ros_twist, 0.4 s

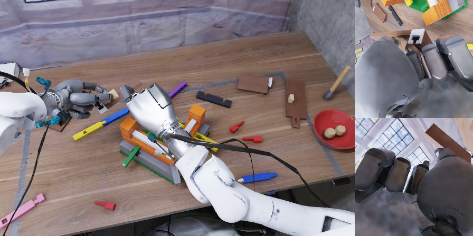R 515 96 313, 85 10 -52, -48 -26 -84, 19, tips -29 -143 246, -29 -172 248, -8 -135 151, 11 -139 143, 32 -146 135. L 565 162 279, 3 -88 -47, 74 33 -59, 12, tips -19 156 236, -19 176 237, 0 141 147, 18 144 139, 35 150 128. Camera 48 86 883, 55 -12 -83, -21 -98 0

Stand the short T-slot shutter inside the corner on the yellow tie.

right_twist: {linear: {x: 0.008, y: 0.002, z: -0.002}, angular: {x: -0.01, y: -0.01, z: 0.00}}
right_gripper: {position: 0.021}
right_thumb: {thumb_x: 0.000, thumb_y: 0.000, thumb_z: 0.000}
right_index: {index_x: 0.000, index_y: 0.000, index_z: 0.000}
right_middle: {middle_x: 0.000, middle_y: 0.000, middle_z: 0.000}
right_ring: {ring_x: 0.000, ring_y: 0.000, ring_z: 0.000}
right_little: {little_x: 0.000, little_y: 0.000, little_z: 0.000}
left_twist: {linear: {x: 0.003, y: -0.007, z: 0.002}, angular: {x: 0.00, y: 0.00, z: -0.02}}
left_gripper: {position: 0.000}
left_thumb: {thumb_x: 0.000, thumb_y: 0.000, thumb_z: 0.000}
left_index: {index_x: 0.000, index_y: 0.000, index_z: 0.000}
left_middle: {middle_x: 0.000, middle_y: 0.000, middle_z: 0.000}
left_ring: {ring_x: 0.000, ring_y: 0.000, ring_z: 0.000}
left_little: {little_x: 0.000, little_y: 0.000, little_z: 0.000}
